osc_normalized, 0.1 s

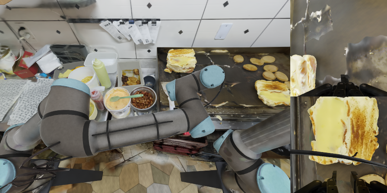R 425 -915 70, 1 9 -100, 100 -8 0, 30. L 468 -316 52, 56 -16 -81, -82 1 -57, 0. Camera 15 -45 594, 55 1 -83, 1 -100 0

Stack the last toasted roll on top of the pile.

[-0.005, 0.001, -0.073, 0.000, 0.000, 0.000, 0.32, 0.000, 0.000, -0.002, 0.000, 0.000, 0.000, 1.00]
